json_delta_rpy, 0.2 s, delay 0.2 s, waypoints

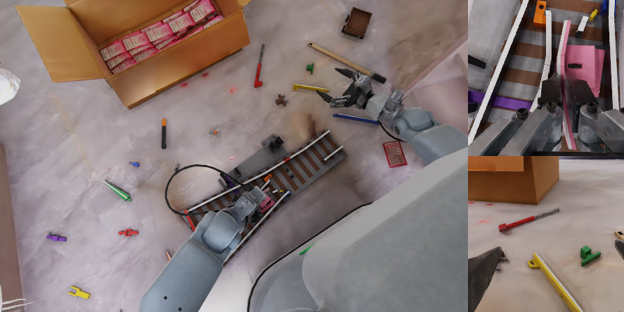R 414 -323 101, 92 28 -27, 29 -96 -1, 101. L 223 71 54, 12 -50 -86, -97 -24 0, 6. Camera 151 199 1089, 21 -14 -97, -55 -84 0

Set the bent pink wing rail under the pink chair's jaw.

{"left": {"position": {"x": 0.8, "y": -0.7, "z": -4.2}, "rotation": {"roll": 0.0, "pitch": 0.0, "yaw": -0.3}, "grip": 0.00}}
